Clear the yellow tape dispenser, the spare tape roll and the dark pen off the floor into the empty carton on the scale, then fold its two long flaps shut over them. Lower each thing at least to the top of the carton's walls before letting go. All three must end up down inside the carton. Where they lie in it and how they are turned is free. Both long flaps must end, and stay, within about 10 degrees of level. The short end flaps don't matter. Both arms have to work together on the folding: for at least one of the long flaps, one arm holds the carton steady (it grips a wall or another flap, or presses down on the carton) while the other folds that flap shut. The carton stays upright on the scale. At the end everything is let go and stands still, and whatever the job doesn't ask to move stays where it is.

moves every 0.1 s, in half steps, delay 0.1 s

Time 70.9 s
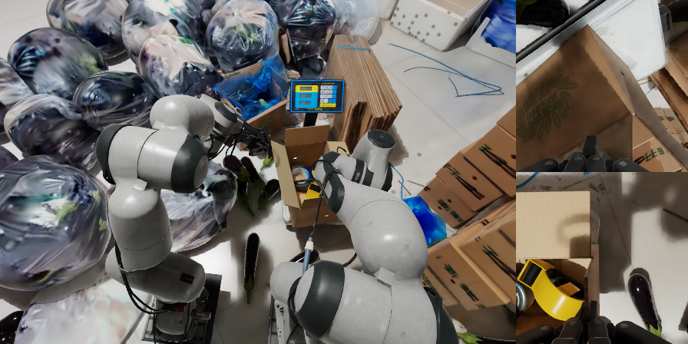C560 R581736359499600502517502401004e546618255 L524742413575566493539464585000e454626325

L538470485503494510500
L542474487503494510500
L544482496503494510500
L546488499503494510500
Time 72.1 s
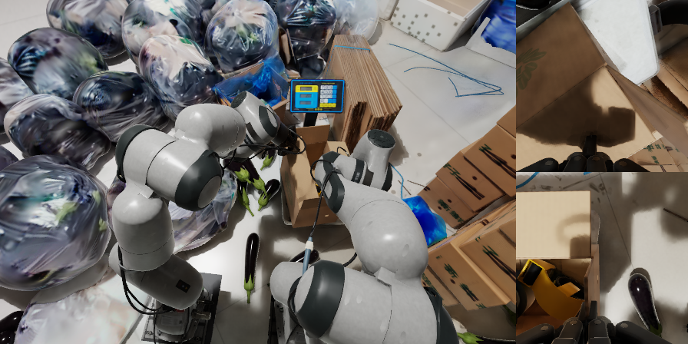C560 R581736359499600502517503401004e546618255 L547740412561579505536467587000e462626321

L513518501
L503510505501498504500
L500512503501496504500
L503518500501496504500
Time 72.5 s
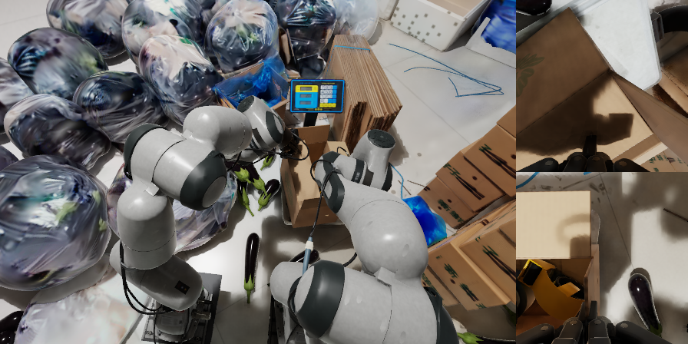C560 R581736359499600502517503401004e546618255 L549745412558581507536467587000e465627322

L506516501502496503500
L504512502502498503500
L503512500503498505500
L503514500
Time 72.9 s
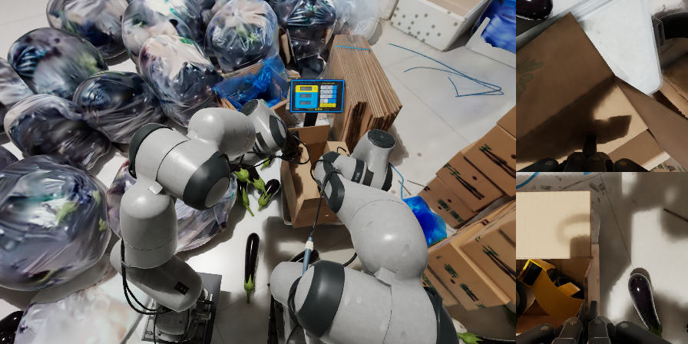C560 R581736359499600502517503401004e546618255 L550748413555583509535467587000e466628323

L500508500
hold
hold
hold
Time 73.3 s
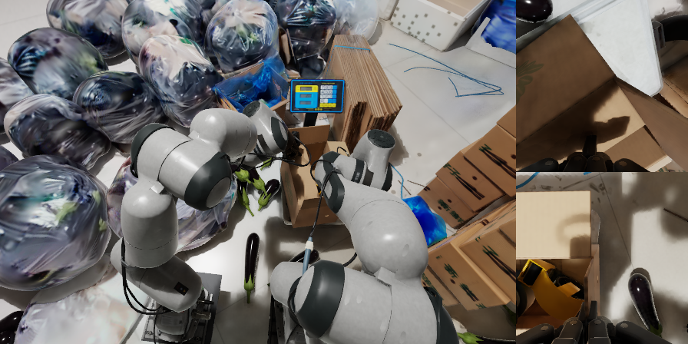C560 R581736359499600503516503401004e546618255 L550748413554583510535466587000e467628323

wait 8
R500500500500500500527
R500500500500500500527
R500500500500500500523
R500498497500500500514
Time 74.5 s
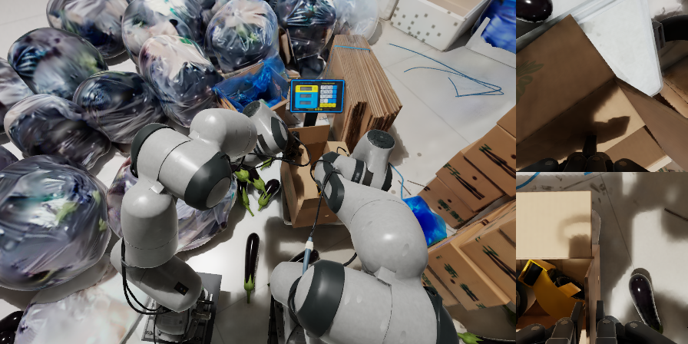C560 R581737359499600503516503401022e546618255 L550748413554583510535466587000e467628323

R502498499500500500505
hold
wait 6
R513454498502508506500
R527410496504518512500
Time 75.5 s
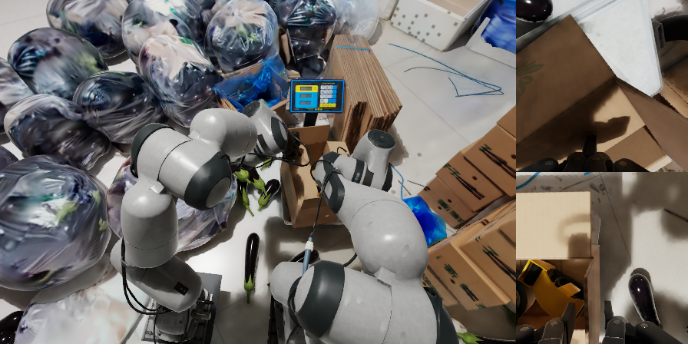C560 R582736359499600503515503401031e546618254 L550748413554583510535466587000e467628323

R543412492505526521495
R546452489503528525495
R557496494500528524488
R561498496500528524491
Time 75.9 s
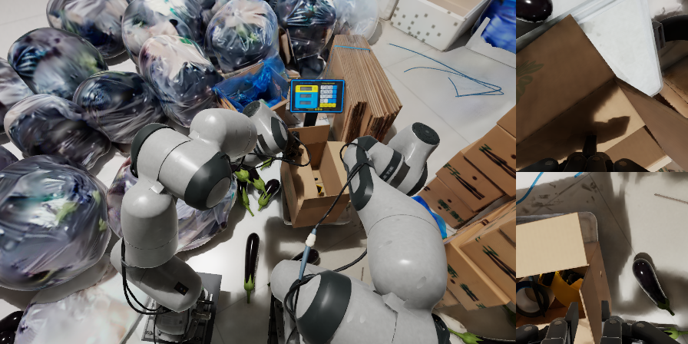C560 R591722357486599508495507400024e546619251 L550748413554583510535466587000e467628323

R561512496500528524488
R563526495500526524494
R559536500497526524491
R558536506497528524495
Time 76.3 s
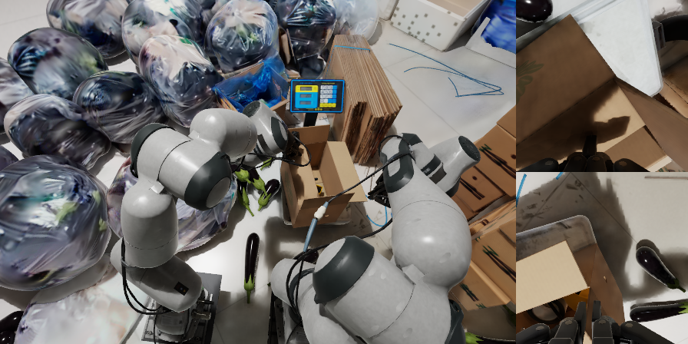C560 R604725355471595512473503404010e552617261 L550748413554583510535466587000e467628323

R552540507499528526492
R550544509499528526500
R545550512497526527495
R542554517494526526500
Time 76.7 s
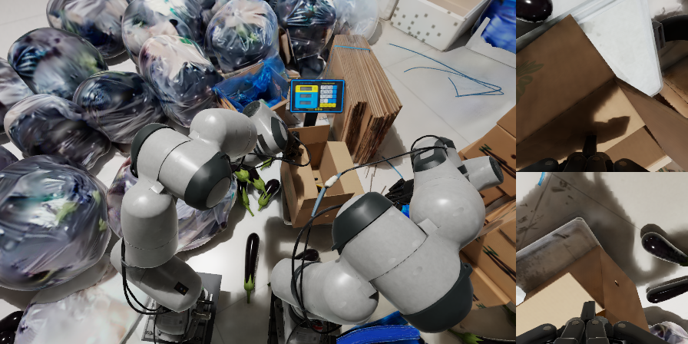C560 R615734355457588518453494412001e560617279 L550748413554583510535466587000e467628323

R531558522494524526500
R525560524493522525500
R509562526493518522500
R497566527494514516500
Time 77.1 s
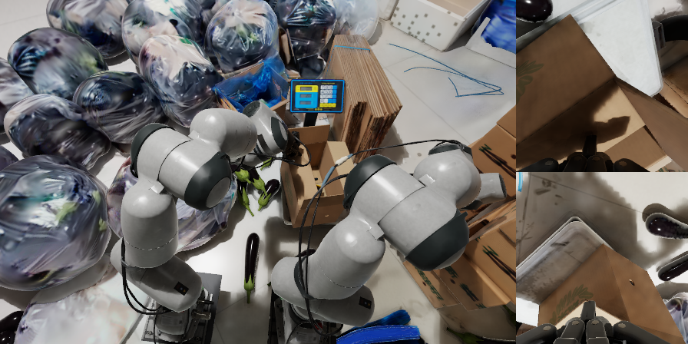C560 R620746359444580522440480422001e569623300 L550748413554583510535466587000e467628323

R489564525495512513500
R480560524497508510500
R472558522499504506500
R466552522500504503500
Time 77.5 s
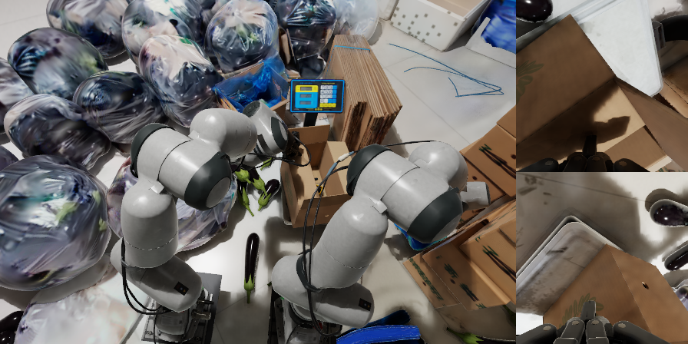C560 R617759363439575523437472427001e574629312 L550748413554583510535466587000e467628323

R468520520
R471488521
R484460516
R495454503
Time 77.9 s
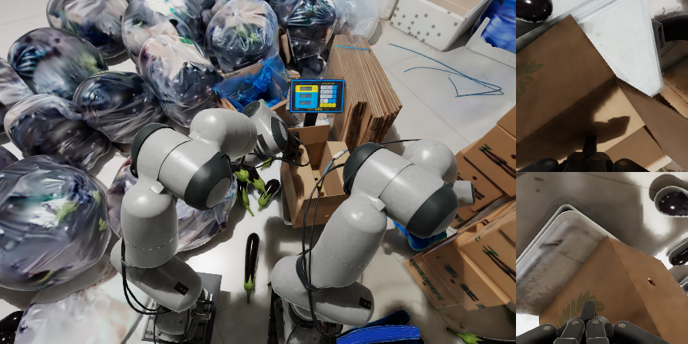C560 R611761367438575524437471428001e573629312 L550748413554583510535466587000e467628323

R495450496
R488450496
R481456504
R479460508498498497500
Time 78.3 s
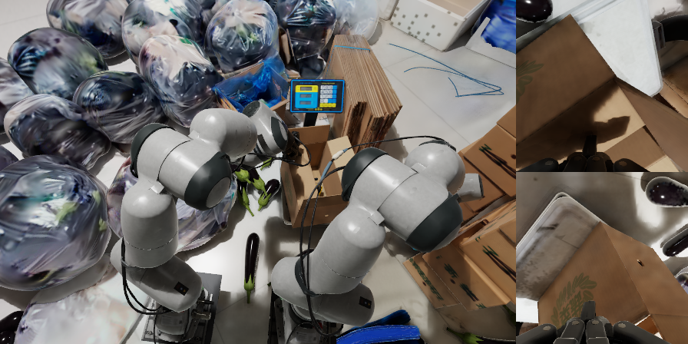C560 R609751368439575525436471428001e570624305 L550748413554583510535466587000e467628323

R478464518497496495500
R478466528495498493500
R472472530495498493500
R468474528494496492500
